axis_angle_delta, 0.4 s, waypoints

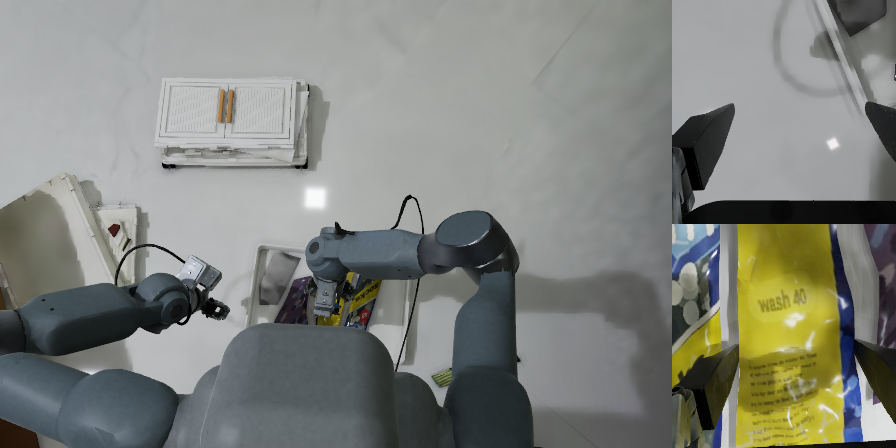R 313 4 29, -10 0 -99, 11 99 -1, 75. L 272 275 152, 18 -9 -98, -47 -88 -1, 83. Camera 36 -27 1518, 30 2 -95, 5 -100 0

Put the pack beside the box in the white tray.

right position: -0.3 0.1 -1.1; rotation: 0.69 0.60 0.40 0.3; gripper: 6.4
left position: 0.0 0.0 0.0; gripper: 8.4
